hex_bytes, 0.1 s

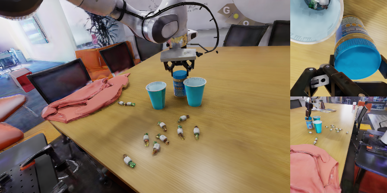R 129 294 671, 8 96 25, -95 0 31, 71. Camera 415, -9 50 86, 99 17 0

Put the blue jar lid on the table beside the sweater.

7E984B767800800800A61
